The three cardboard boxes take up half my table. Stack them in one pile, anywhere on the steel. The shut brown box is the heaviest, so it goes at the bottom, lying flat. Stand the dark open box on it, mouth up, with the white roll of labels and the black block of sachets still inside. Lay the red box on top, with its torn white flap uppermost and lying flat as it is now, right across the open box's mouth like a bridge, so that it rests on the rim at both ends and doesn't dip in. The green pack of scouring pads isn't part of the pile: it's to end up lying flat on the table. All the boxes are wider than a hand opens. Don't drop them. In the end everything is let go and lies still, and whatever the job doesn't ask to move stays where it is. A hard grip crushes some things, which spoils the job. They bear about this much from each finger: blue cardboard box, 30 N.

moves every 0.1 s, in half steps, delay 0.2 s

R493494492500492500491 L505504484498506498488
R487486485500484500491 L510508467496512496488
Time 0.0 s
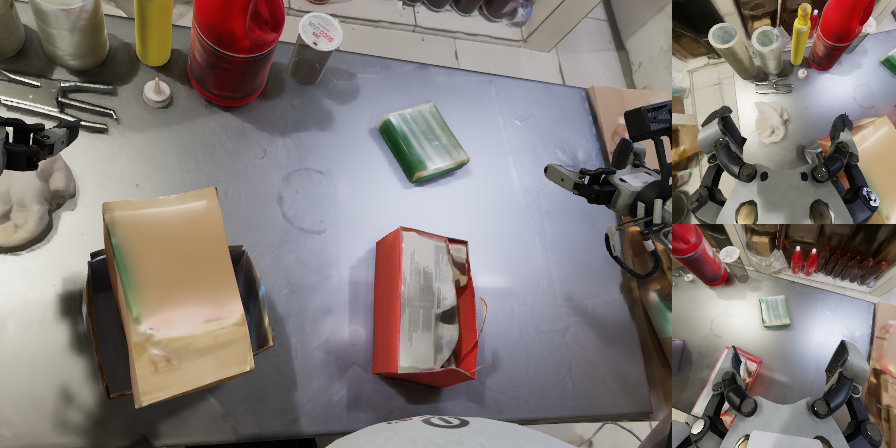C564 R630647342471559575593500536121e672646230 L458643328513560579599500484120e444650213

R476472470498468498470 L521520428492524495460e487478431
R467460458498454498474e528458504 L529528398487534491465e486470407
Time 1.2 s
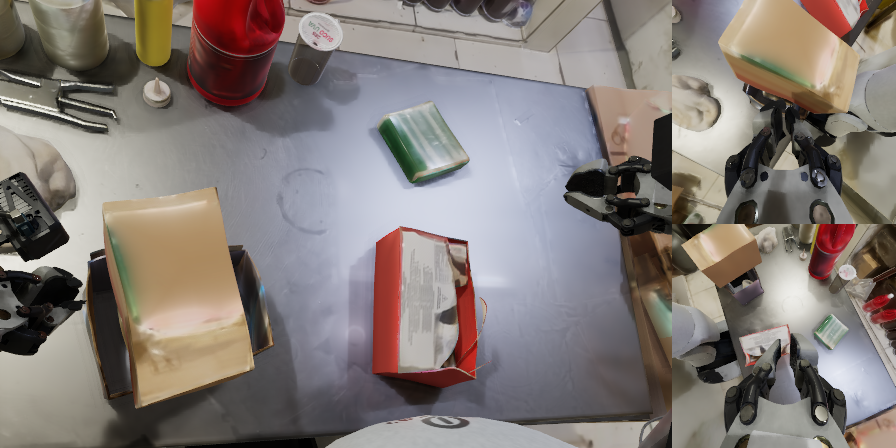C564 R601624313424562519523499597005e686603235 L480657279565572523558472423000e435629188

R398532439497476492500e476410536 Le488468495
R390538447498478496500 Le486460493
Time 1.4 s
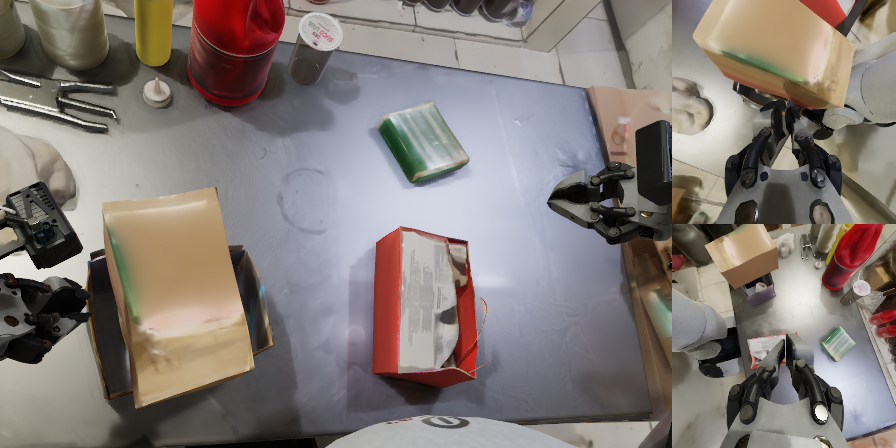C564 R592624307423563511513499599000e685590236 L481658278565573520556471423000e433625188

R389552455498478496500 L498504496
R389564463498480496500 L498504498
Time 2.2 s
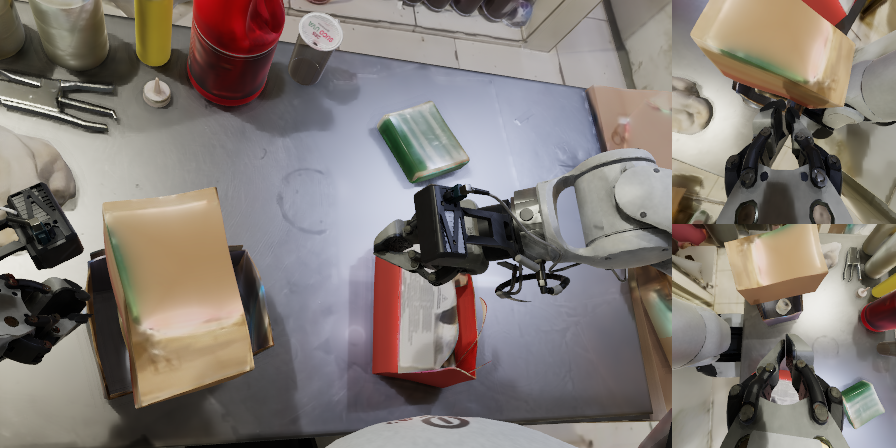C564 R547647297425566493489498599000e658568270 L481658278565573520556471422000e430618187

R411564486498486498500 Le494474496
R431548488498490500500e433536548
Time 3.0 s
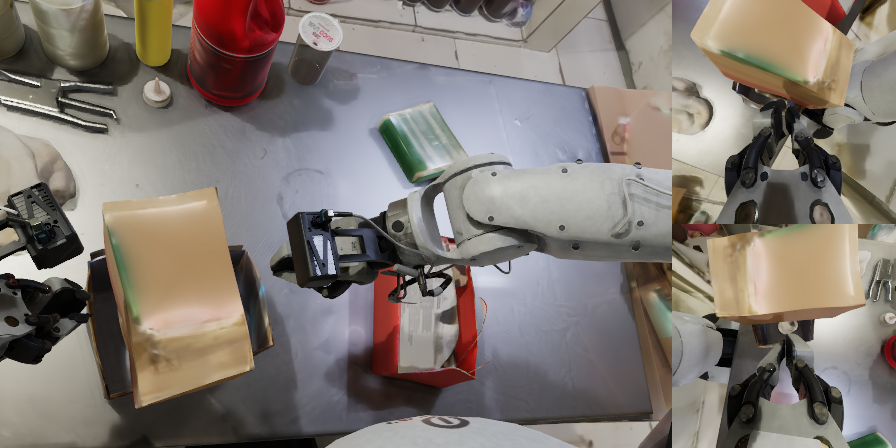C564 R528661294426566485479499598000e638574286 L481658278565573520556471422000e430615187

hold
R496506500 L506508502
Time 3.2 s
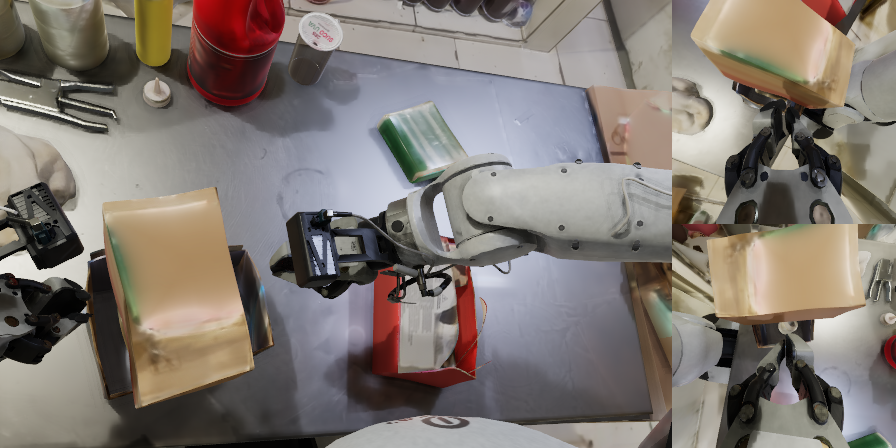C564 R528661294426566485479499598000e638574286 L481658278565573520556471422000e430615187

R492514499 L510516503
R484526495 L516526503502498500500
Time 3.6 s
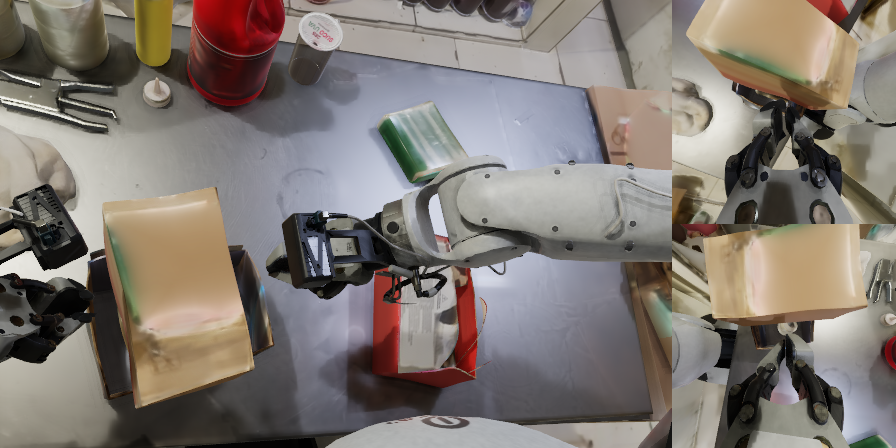C564 R527663294426566485479499598000e636576288 L482661279564574521557473422000e430615188

R488520495502498500500 L514516503
R486518497 L514516505
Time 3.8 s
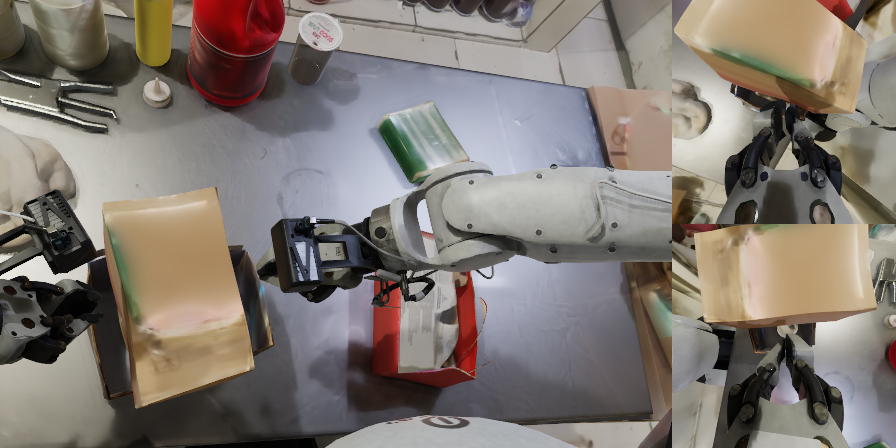C564 R525666293426566485479499598000e634577289 L483664279565573521557473422000e430616188

R486518495 L514514503
R488512495 L514510503
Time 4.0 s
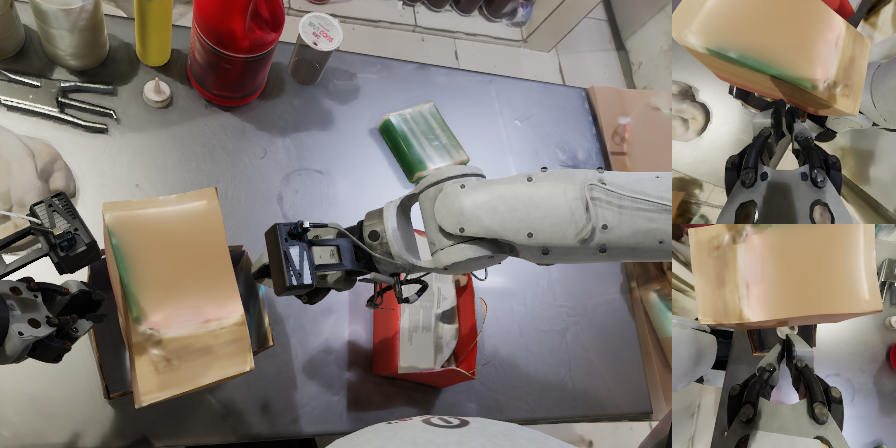C564 R523668293426566485479498598000e632578290 L484665280565573522557473422000e429616188

R488506497 L514508505
R490504497 L512506503
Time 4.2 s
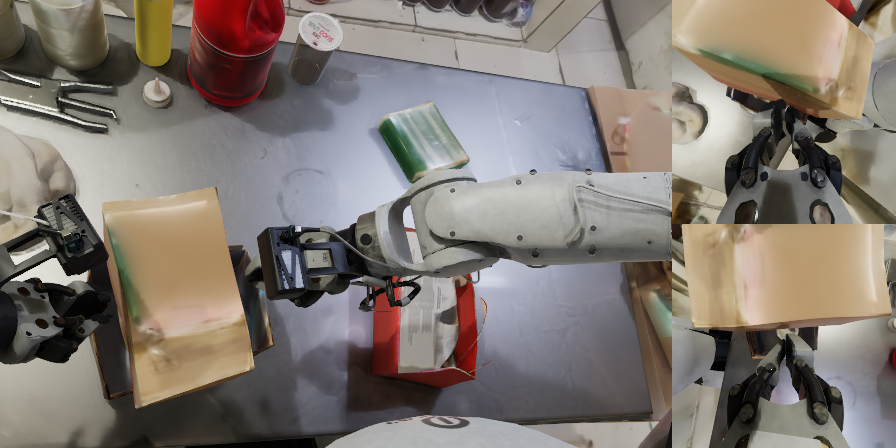C564 R522669293426566485478498598000e631579290 L486667280565573522557473422000e429616189

R490502497 L512502503
R490500497 L512500503
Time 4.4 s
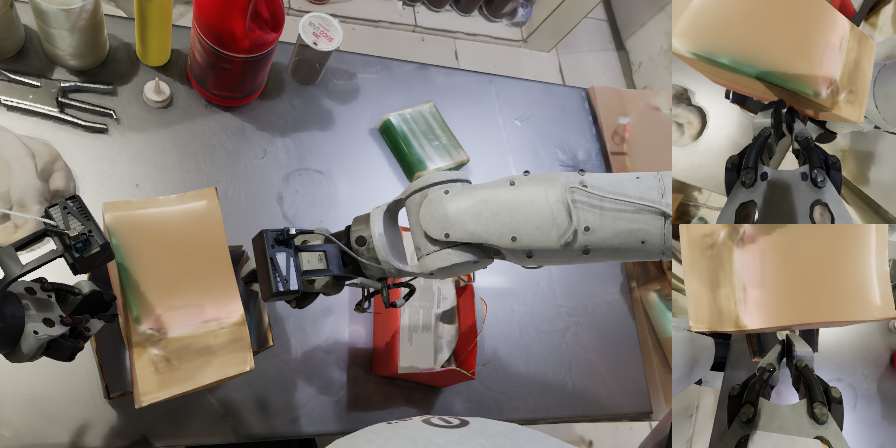C564 R521670292426566485478498598000e630580291 L487667280565573522557473422000e429615190

R492500497 L510498503
R490498495 L512496501
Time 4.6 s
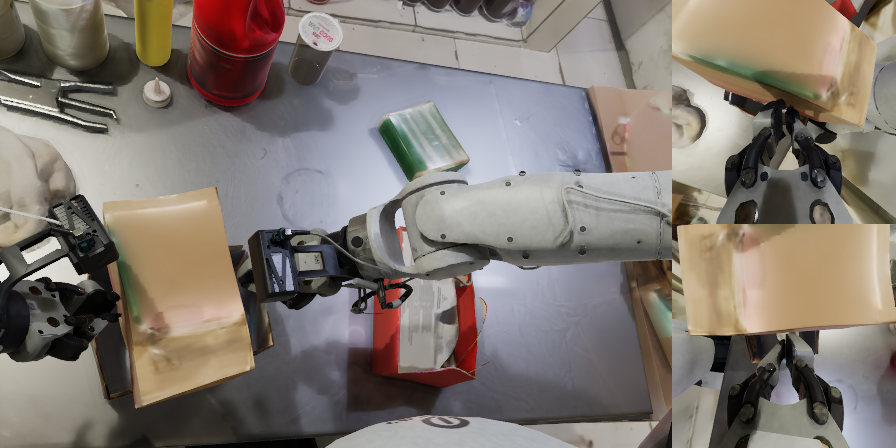C564 R521670292427566486479498598000e629580291 L487668281564574522557473423000e428615190

R487496491 L516496501
R487494491 L516496499
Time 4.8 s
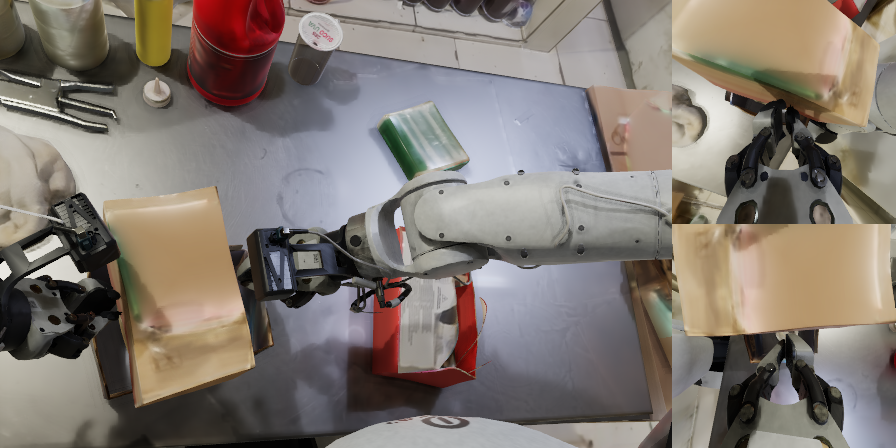C564 R521670293427567486479497598000e629580291 L487668281564574522558473423000e428615191

R487494489 L516496497
R487494487 L516496497
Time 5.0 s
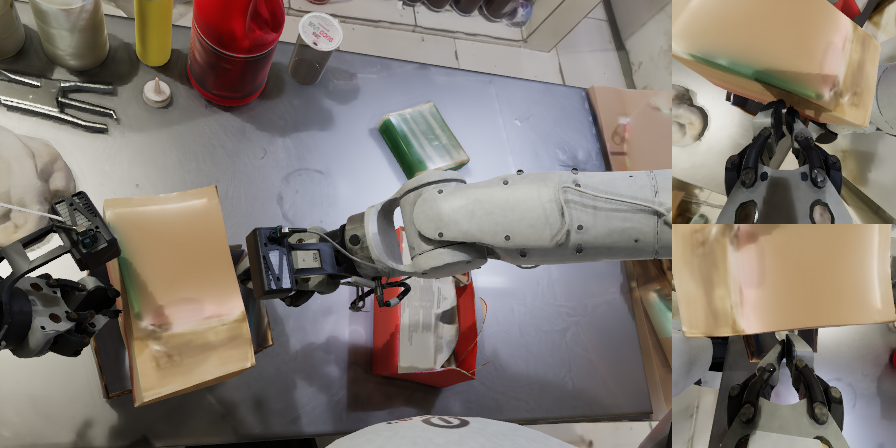C564 R521671293427567487480497598000e629580291 L487668282563574522558474423000e428615191

R487492487 L516496495
R487492487 L516496495
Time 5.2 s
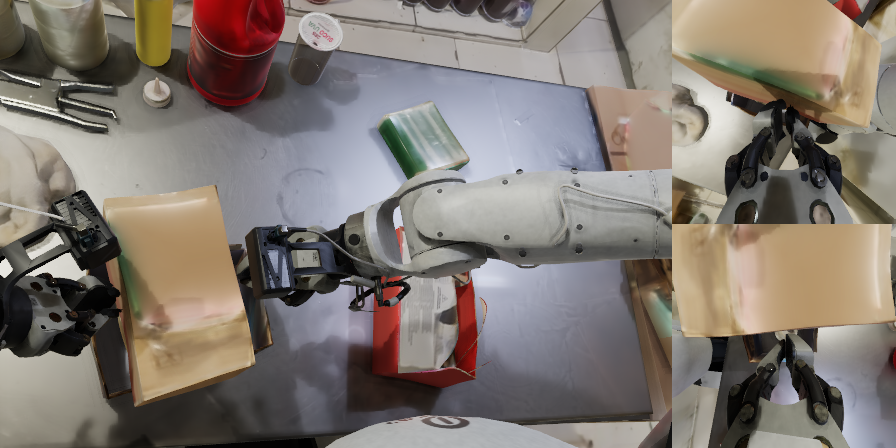C564 R521671294427567487480497598000e629580291 L487668282563574522558474423000e428615191

R487492487 L516496495
R489492487 L516496495
R489492487 L516496495
R487492487 L516496495
R487492487 L516496495
R489492487 L516496495
R489492487 L516496495
R487492487 L516496495
R487492485 L518496495
R485492485 L520496497
R485488485 L520492497
R485484485 L518488495
R485474483 L518478495
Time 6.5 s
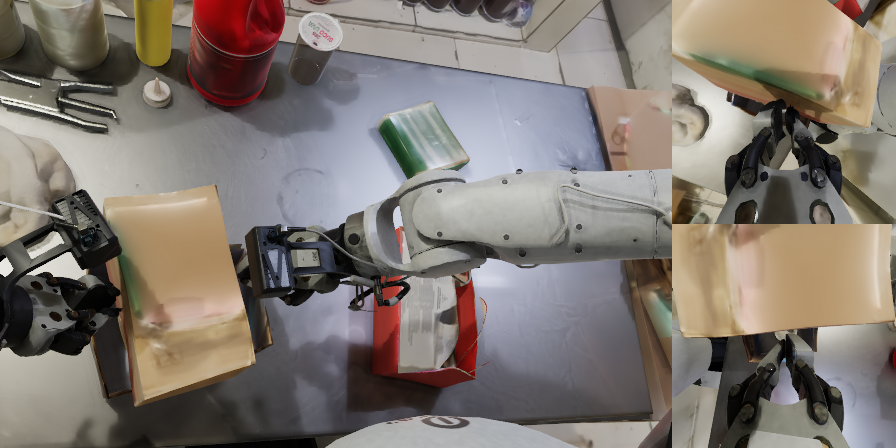C564 R521671294427567487480497598000e628580291 L487668282563575522558474423000e428615191

R485464485 L520468495502502494500
R485456489498498506500 L520462499504502494500
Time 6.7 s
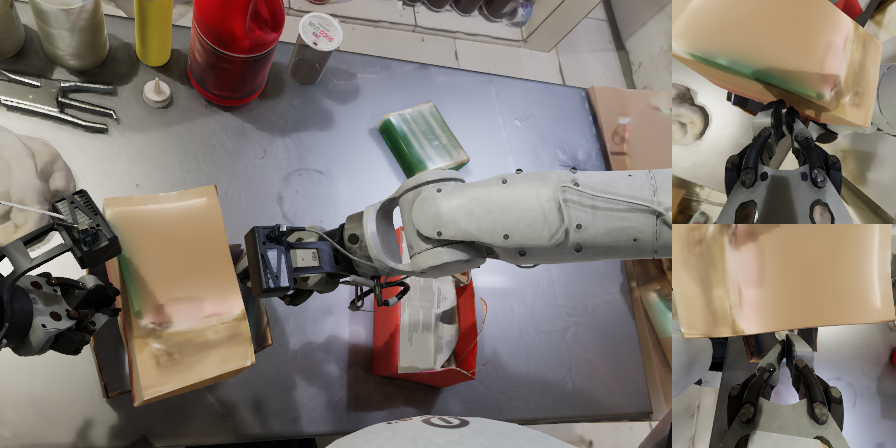C564 R521670293428568487480498598000e628579291 L487667282562575522558473423000e428615191

R485454489498498506500 L520462497502502494500
R485460489500498506500 L520468497
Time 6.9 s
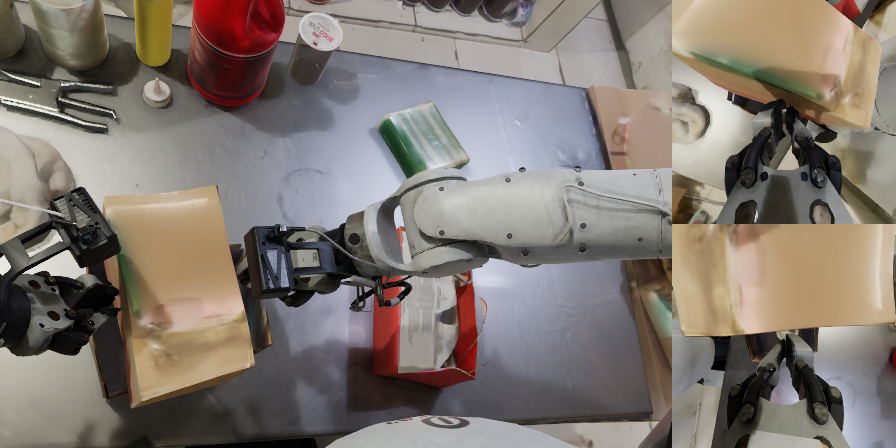C564 R521668293428568486480498598000e629578290 L487664282563575522559474423000e428615191

R485464491500498506500 L520474497
R485472489498498506500 L520482497
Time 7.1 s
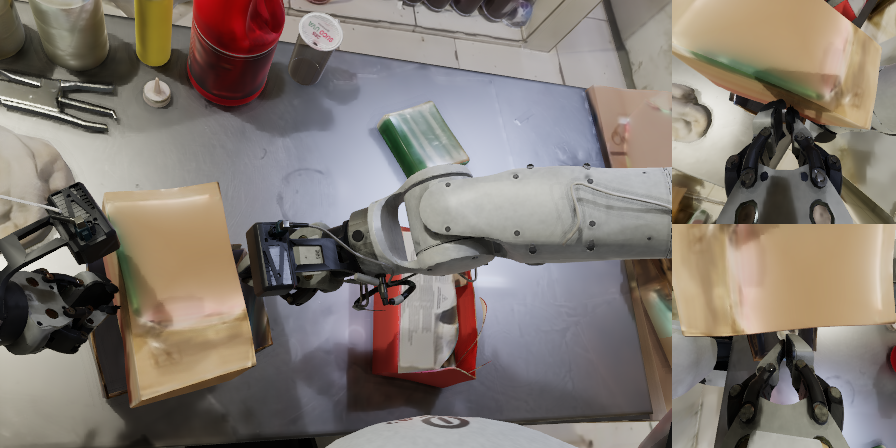C564 R521666293428568487480498598000e630577290 L487662282563575522559474423000e428614191

R485478491498496506500 L520486497
R485482489498496506500 L520488495
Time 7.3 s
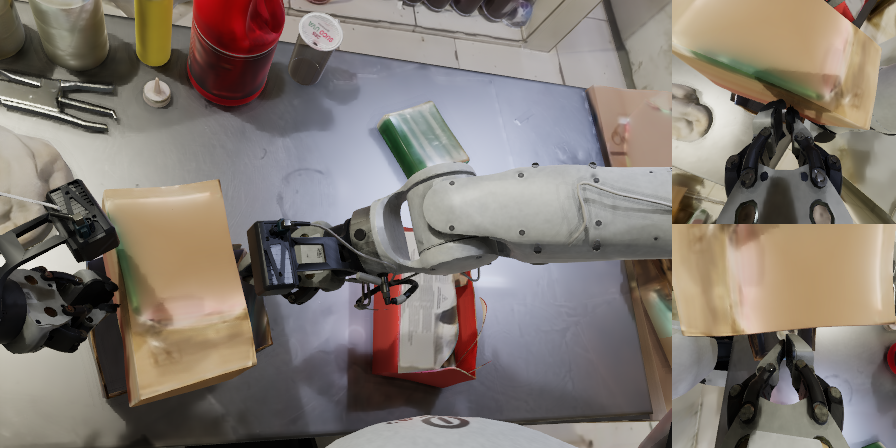C564 R521665293428568487480498598000e630576289 L487661282563575523559474423000e428614191

R485482491500498506500 L520488497
R485482491 L520490497
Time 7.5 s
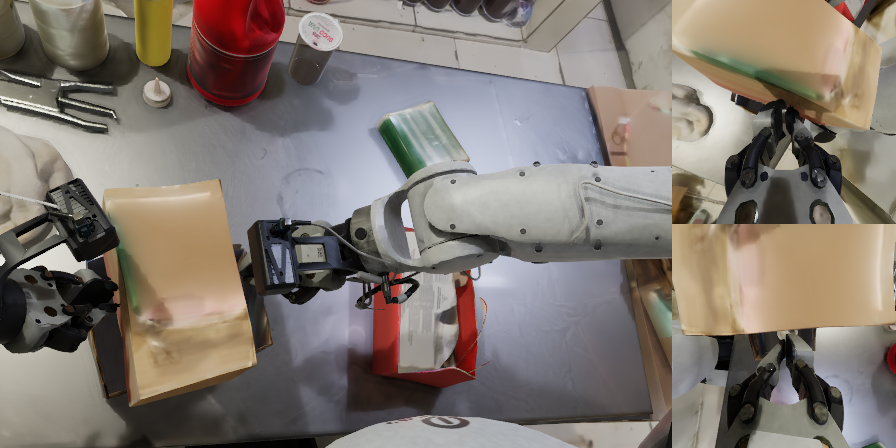C564 R521665293428568486480498598000e630576289 L487661282563575522559474423000e428614191

R485482491498498506500 L520490497502504494500
R485482491498498506500 L520490495502504494500
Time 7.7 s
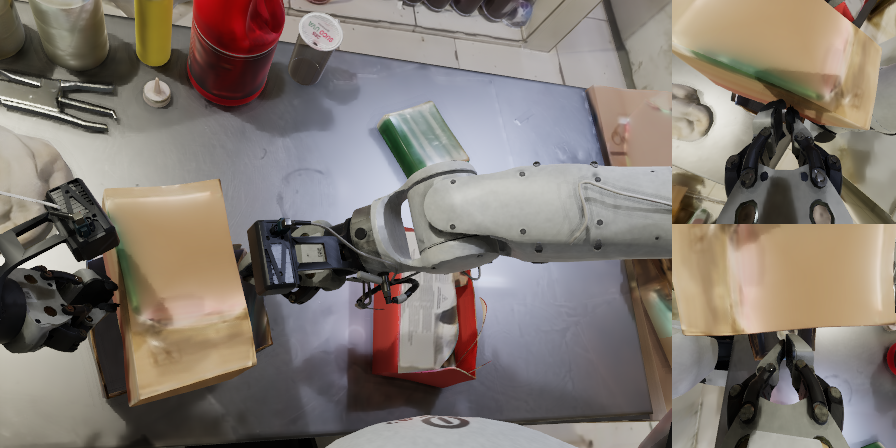C564 R521665293428568487480498598000e630576289 L487661282563575522559474423000e428614191

R485482491498498506500 L520490497
R485482491498498506500 L520488497
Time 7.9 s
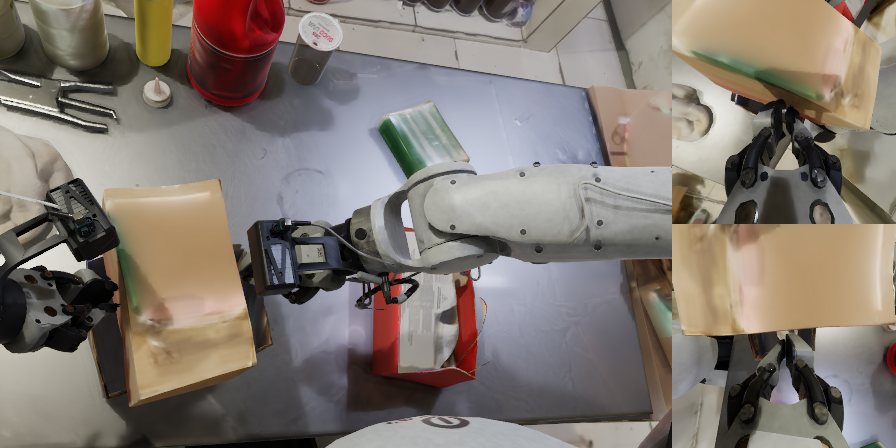C564 R521665293428568486480498598000e630576289 L487661282563575522559474423000e428614191

R485482491498498506500 L520488497
R485482491498498506500 L520488497
R485482491498498506500 L520488497
R485482491498498506500 L520488497
R490478495 L524486500502502494500
R492474499500498504500 L526482504502504494500
R501462512 L535472518501504492500
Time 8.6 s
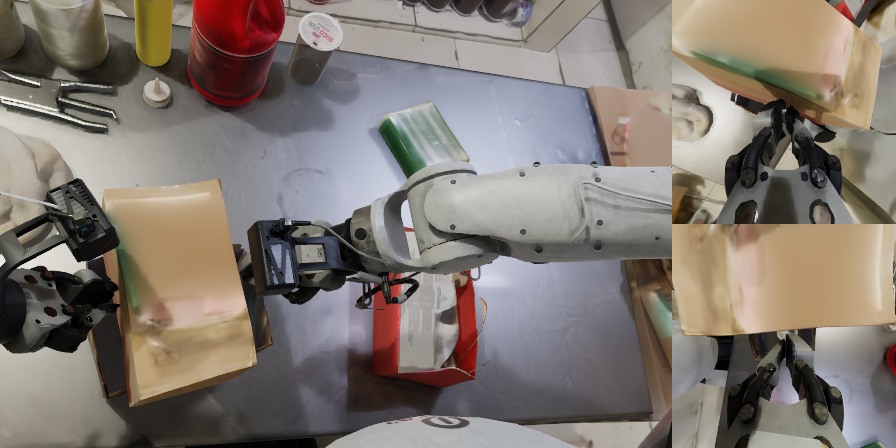C564 R521665293428568486480498598000e630576289 L487661282563575522559474423000e428614191

R505454520502500502500 L542466527503504490500
R514448533502502502500 L551462539503504490500
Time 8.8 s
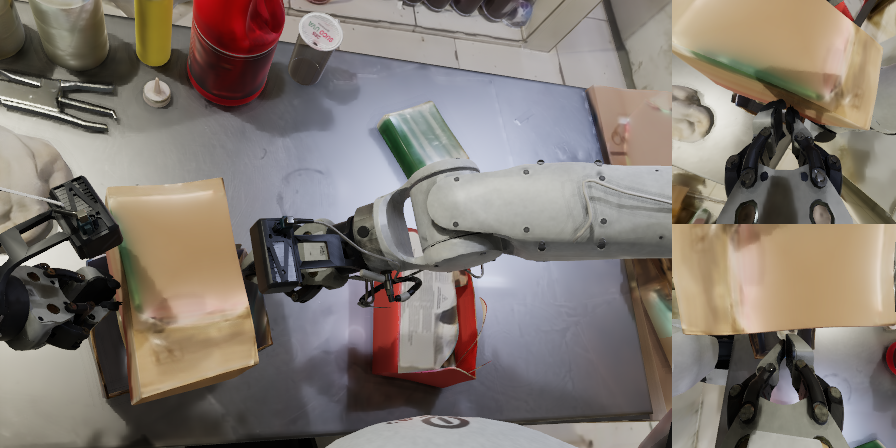C564 R522663294429569486479498598000e631575288 L488660284563575522558474423000e427612194

R521446541502500500500 L559460546503506488500
R525450550 L564464554503506488500
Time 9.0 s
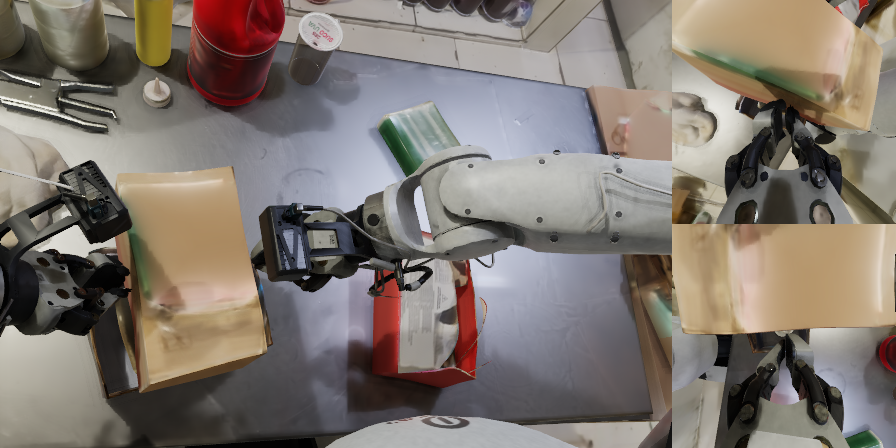C564 R525660298430570488480497598000e633573287 L491658288564573522558473423000e425608199

R526458554500502504500 L568470558503504490500
R530470556500502504500 L570482560501504492500
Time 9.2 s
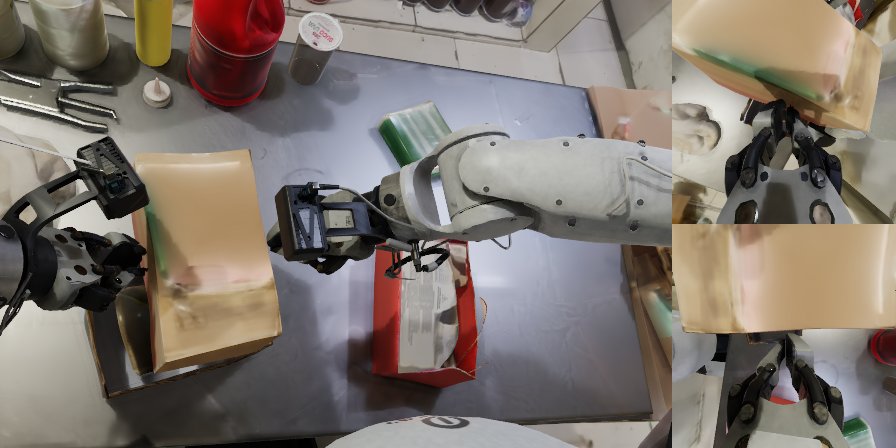C564 R529657303431572488480497598000e636571285 L495655294566571523556473422000e423601207

R530478558 L574490559501506492500
R530484560500500504500 L574498559500506494500
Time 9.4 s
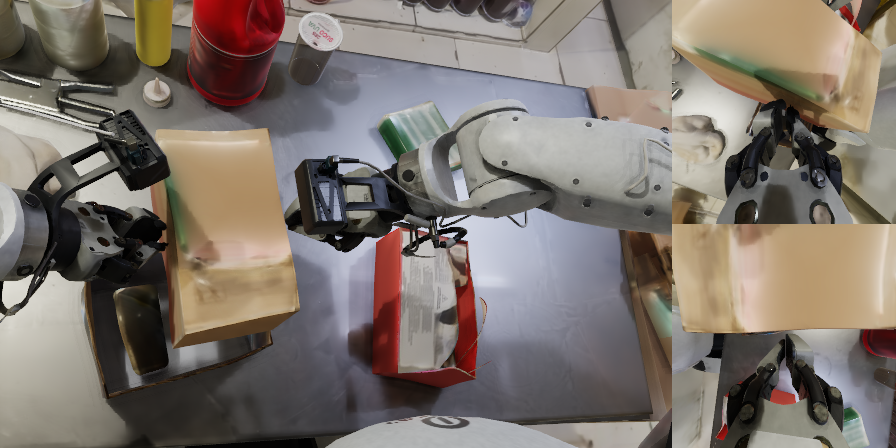C564 R534655310432572489482497598000e638571285 L500654301567570523556473421000e423592217

R528488560 L574500559500504494500
R528488560498500506500 L574498563500504494500
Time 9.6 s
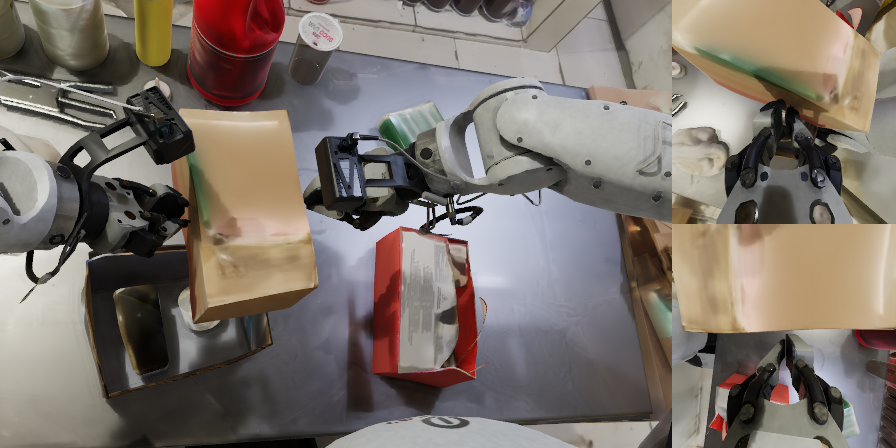C564 R540656317433574490482497598000e640572284 L505654308568570523555472421000e425583228

R528490560499500508500 L576498563502504494500
R526490560499500508500 L574498565502504494500
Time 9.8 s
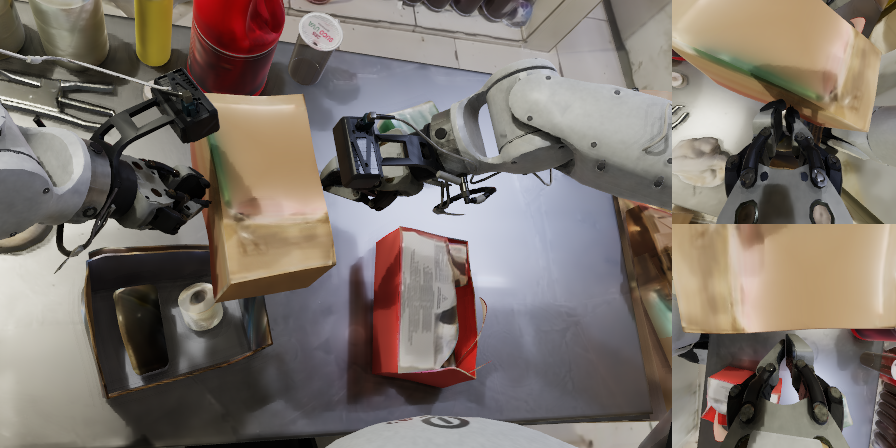C564 R545657324434574490482497598000e641574285 L510656314568570522555472421000e430579238

R524492557499500508500 L574498563502504494500
R519500551499500508500 L568506558502504494500
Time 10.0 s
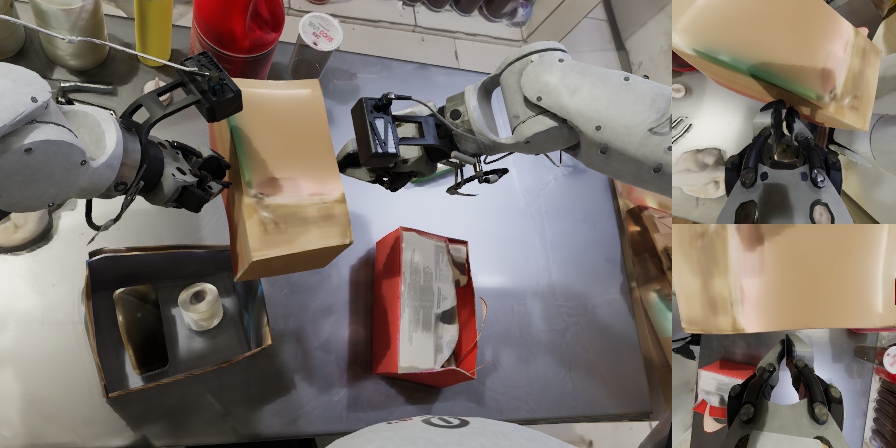C564 R550657331434574491482496598000e642576286 L515657321568569523555472421000e434576247

R515508543496500506500 L563512550501504492500
R506522532496498506500 L555526538501504492500
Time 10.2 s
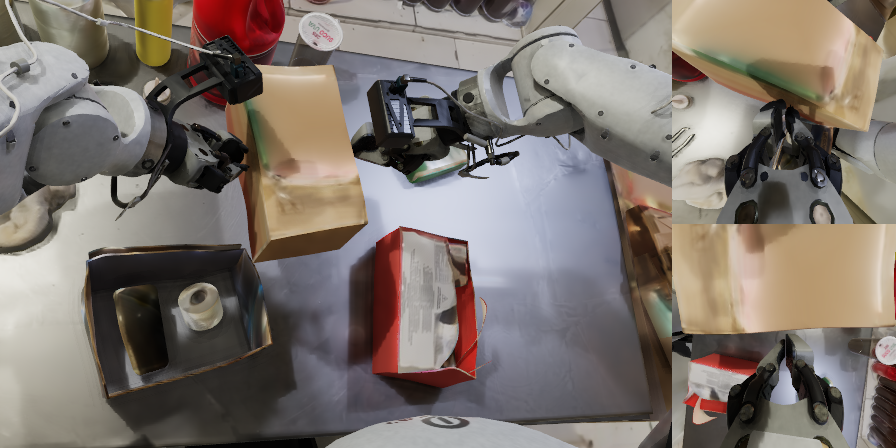C564 R555659337434574492483496598000e642579287 L520659328568569523554472421000e439577255

R498532524498498506500 L548534531502504494500
R491546513498498506500 L539546521502504494500
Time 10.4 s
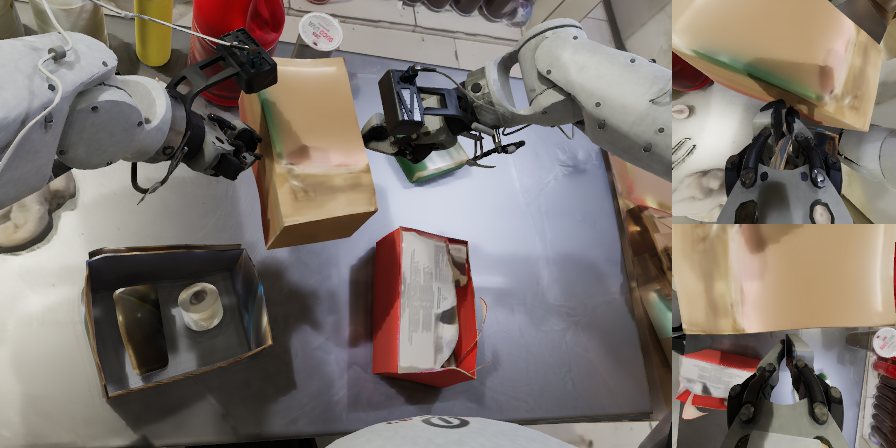C564 R558662342434575492483496598000e641582288 L524662333569568523554472421000e443578260

R486552507498498506500 L535552516502504494500
R482558501496498506500 L533558510502504494500
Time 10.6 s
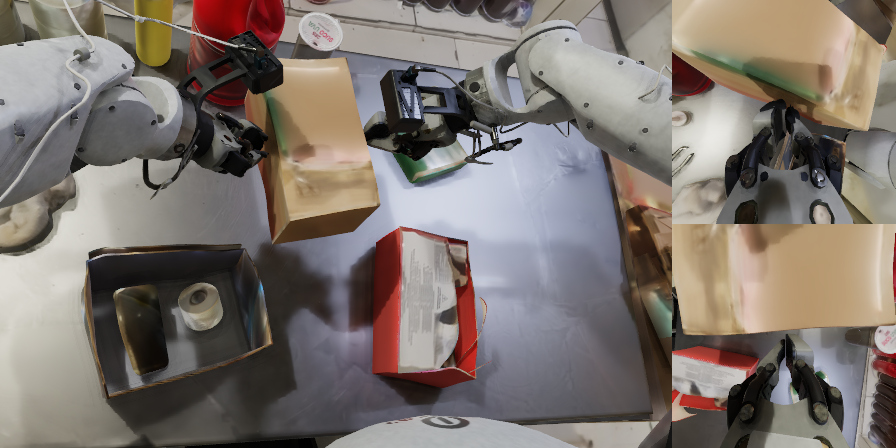C564 R560668345434575492483496598000e640587290 L525668335569568523554472420000e446581265

R482560499496498506500 L533560510502504494500
R482560499499498508500 L531560508500504494500e541530537
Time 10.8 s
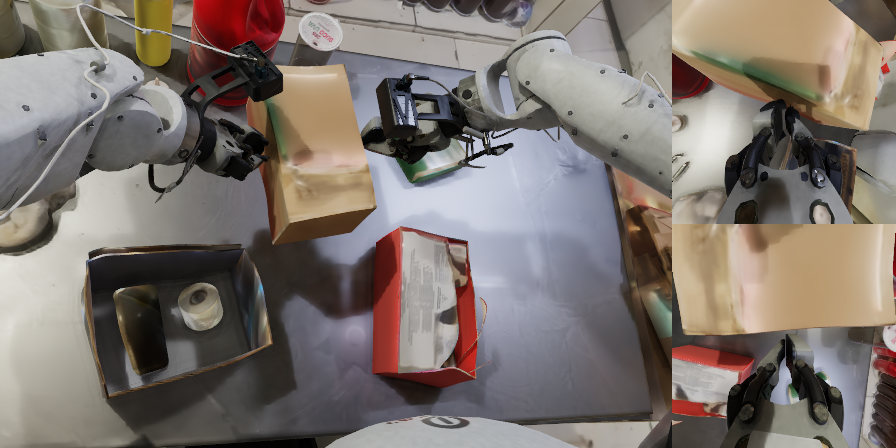C564 R561675346435575492483496598000e639591291 L526676337569568523553472420000e448586268

R482560501499498508500e463530514 L531560510500502494500e547528537
R478546497496498506500e457516515 L529546508
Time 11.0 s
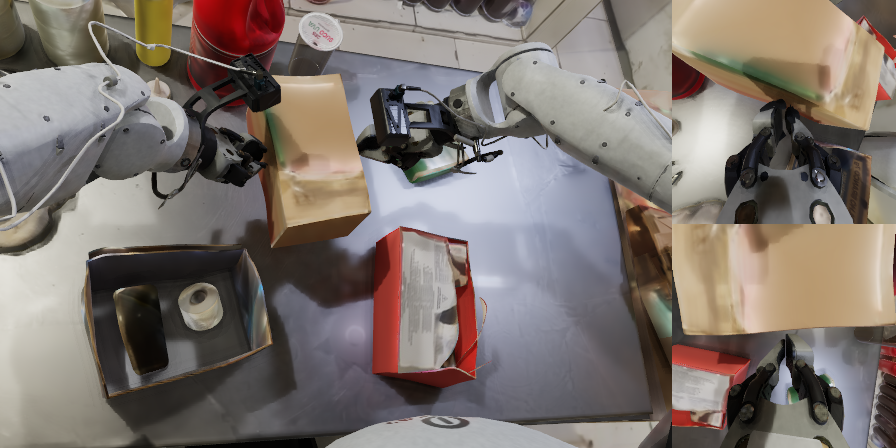C564 R562682347434575492483495598000e637595292 L527683338570568522553472420000e451589271

R480534495 L528532502500504494500
R478512493498498506500 L528506502501504492500
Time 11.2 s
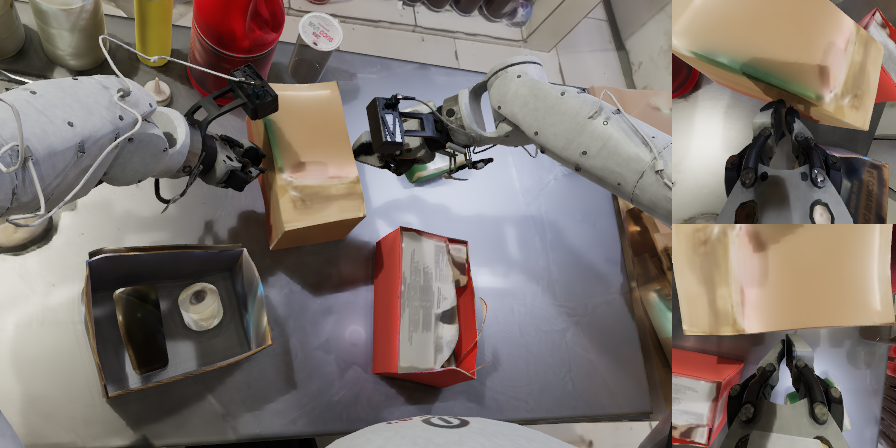C564 R562688348434575492484496599000e634598293 L528690339569568522553472420000e455592274

R477496489498498506500 L526492500502502494500e515496509
R475488490498498506500 L526482500502502494500e512488507
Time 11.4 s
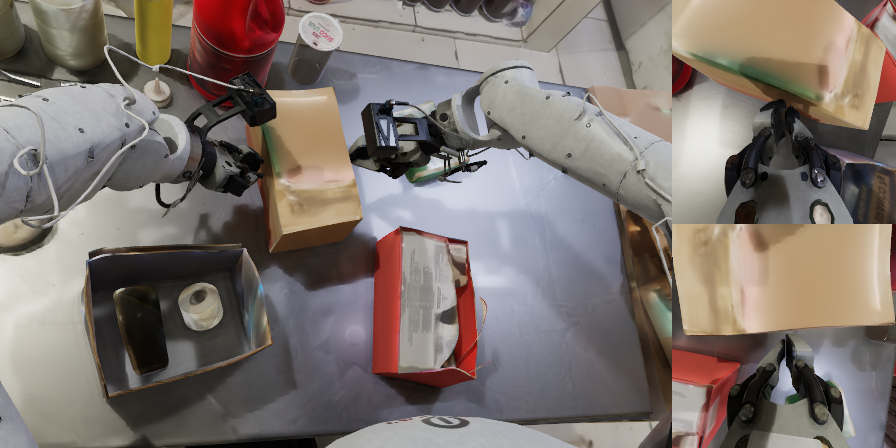C564 R563691349434575492483496599000e633599294 L528693339570568522553472420000e456594275

R477488489498498506500 L526480500502502494500
R477488489496498506500 L526480500502502494500
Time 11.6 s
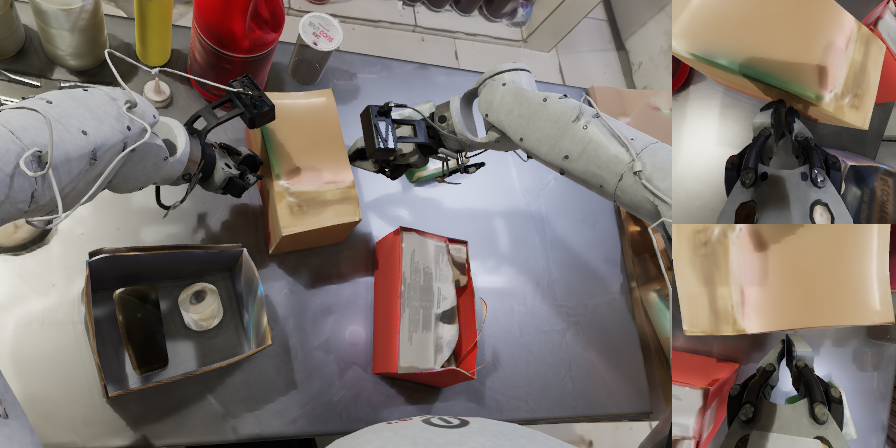C564 R563691349434575492483495599000e633600294 L528693339570568522553472420000e457594275

R477488489496498506500 L526480500502502494500
R475488492498498506500 L526480500502502494500
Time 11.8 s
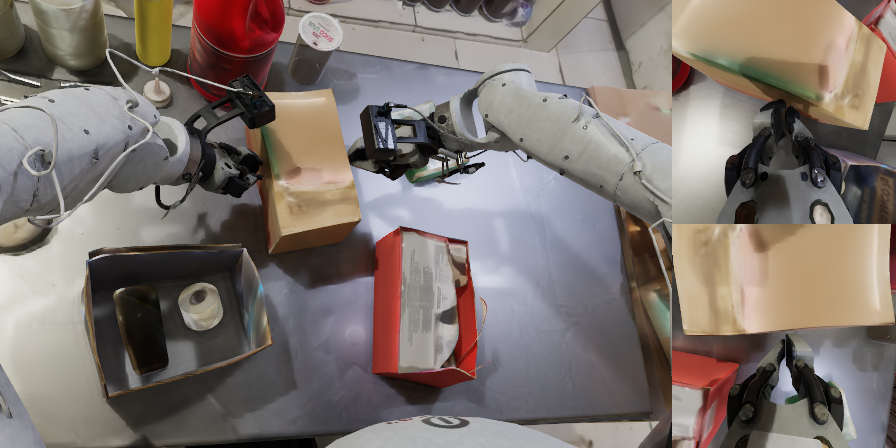C564 R563691349434575492483496599000e633600294 L528693339570568522553472420000e457593275

R475488492498498506500 L526482500502502494500
R475488490498498506500 L526482500502502494500
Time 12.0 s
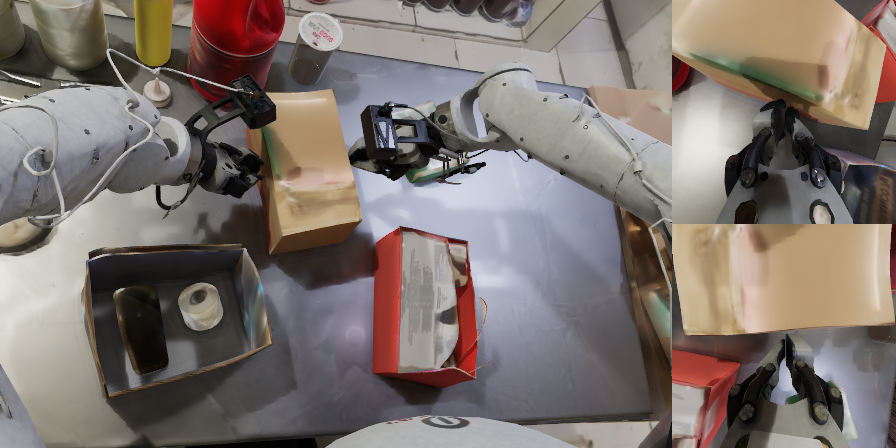C564 R563691349434575492483496599000e633600294 L528693339570568522553472420000e457593275

R475488490498498506500 L524482500502502494500
R475488490496498506500 L524482500502502494500
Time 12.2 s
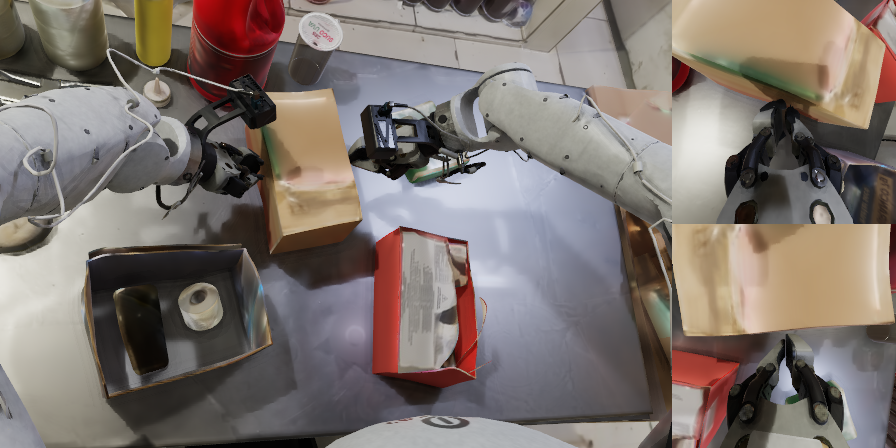C564 R563691349434575493484495599000e633600294 L528693339570568522553472420000e457593275

R475486490496498506500 L526482502502502494500
R475488490498498506500 L526482502502502494500
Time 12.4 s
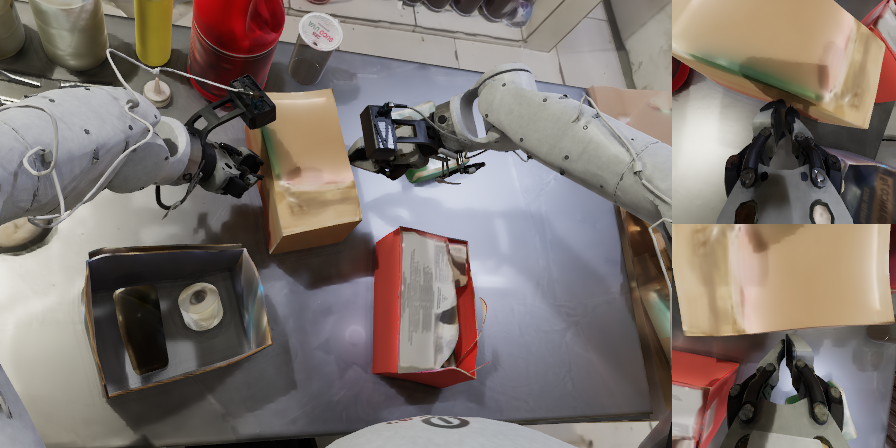C564 R563691349434575492484496599000e633600294 L528693339570568522553472420000e457593275

R475488490498498506500 L526482502502502494500
R475488488496496506500 L526482500502502494500
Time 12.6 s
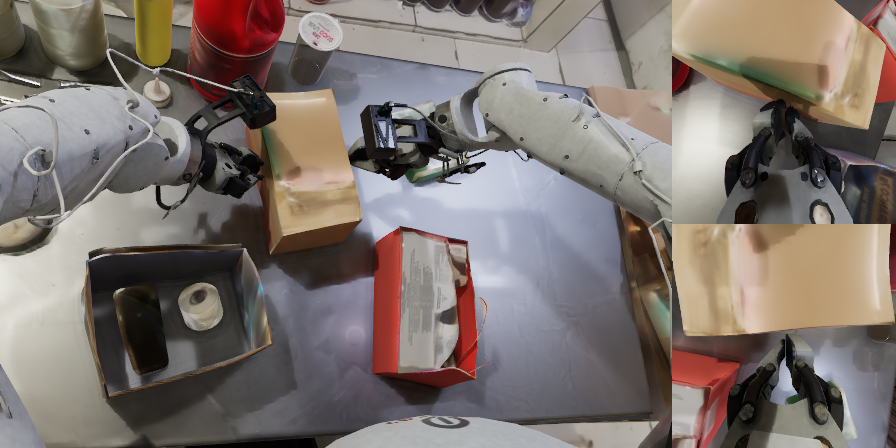C564 R563691349434575493484495599000e633600294 L528693339570568522553472420000e457593275

R475486488496496506500 L526482500501502492500
R475488490498498506500 L526482500501502492500
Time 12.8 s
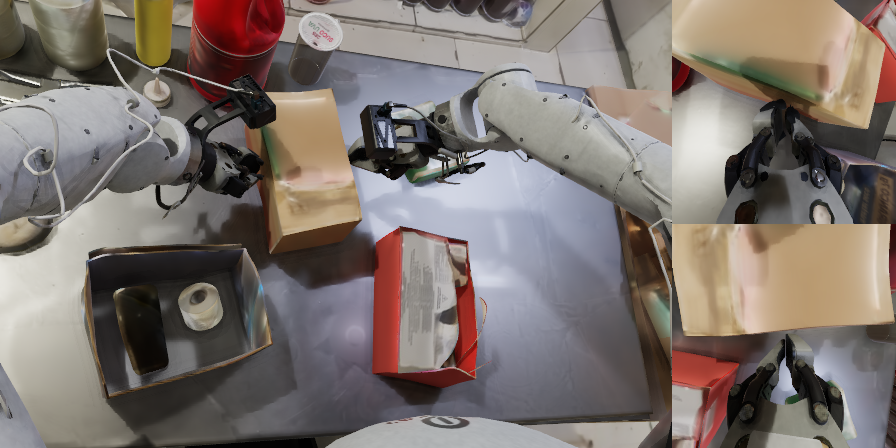C564 R563691349434575492483496599000e633600294 L528693339570568522553472420000e457593275

R475488490498498506500 L524482500502502494500
R475486490498498506500 L524480500502502494500
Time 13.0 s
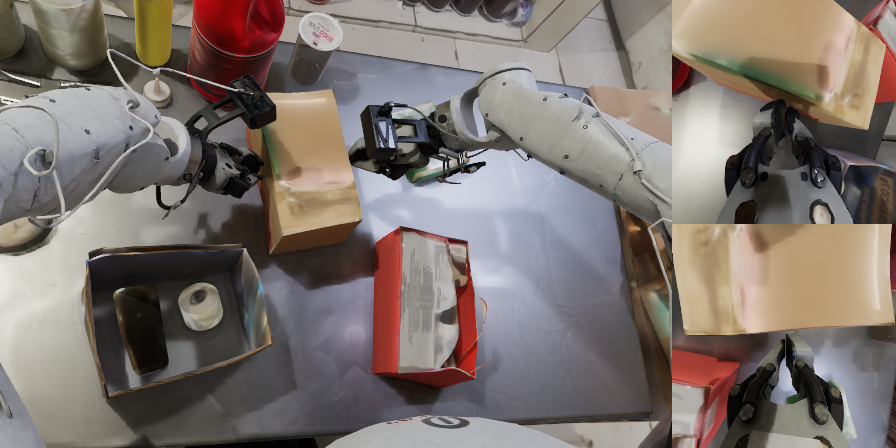C564 R563691349435575492483496598000e632600294 L528693339570568522553472420000e457593276

R475486490497498508500 L524480502502502494500
R475486490497498508500 L524480502502502494500
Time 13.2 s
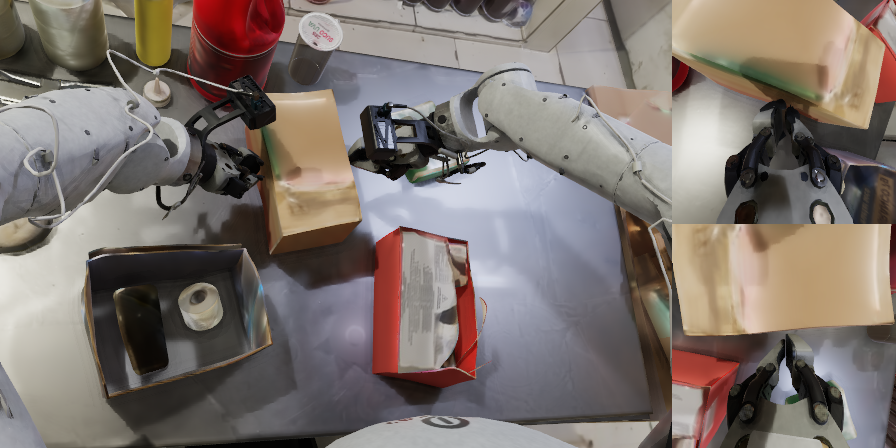C564 R563691349435575492483495598000e632600294 L528693339570568522553472420000e457593276

R475488490496498506500 L524480500502502494500
R475488490498498506500 L524480500502502494500
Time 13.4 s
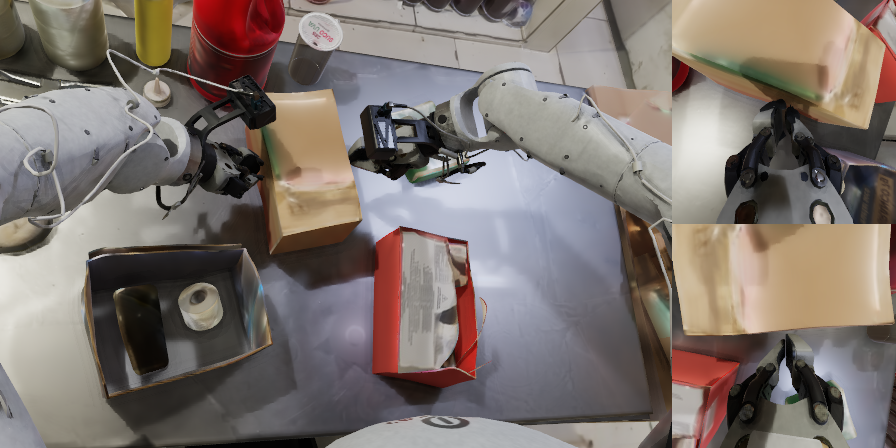C564 R563691349434575492483496598000e632600294 L528693339570568522553472420000e457593275

R475488490498498506500 L524480502502502494500
R475486490498498506500 L524482502502502494500
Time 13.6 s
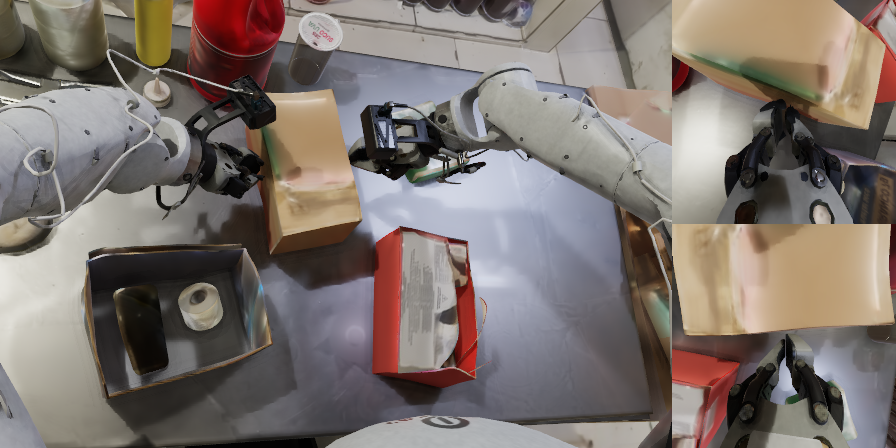C564 R563691349435575492483496599000e632600294 L528693339570568522553472420000e457593275

R475486490496498506500 L524480502502502494500
R475486490496498506500 L524480500502502494500
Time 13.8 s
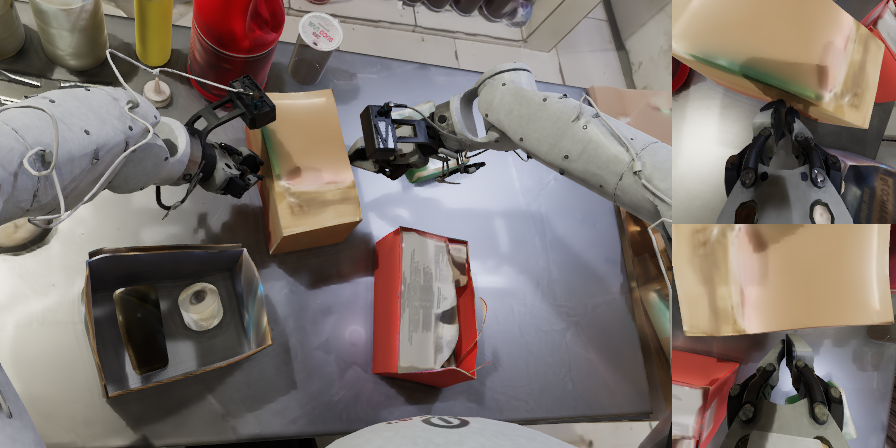C564 R563691349435575493483495598000e632600294 L528693339570568522553472420000e457593275

R475488490498498506500 L526482500502502494500
R475488490498498506500 L526482500502502494500
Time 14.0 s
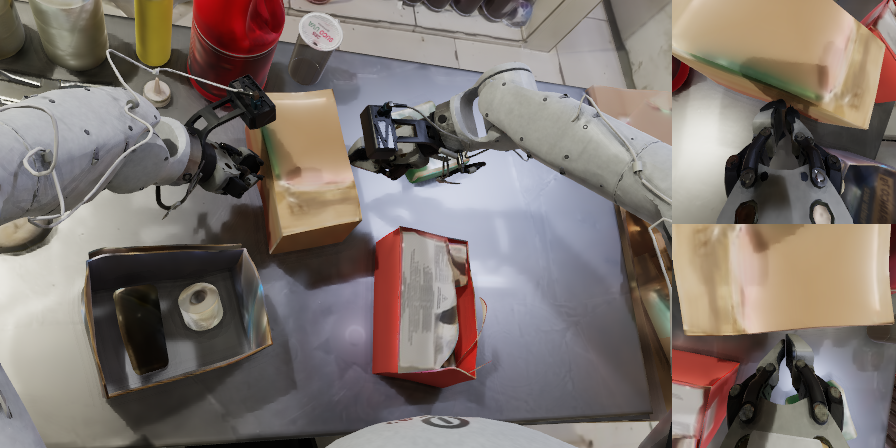C564 R563691349435575492483496599000e632600294 L528693339570568522553472420000e457593275

R475488490496498506500 L524482500502502494500
R475488488497498508500 L524482500502502494500
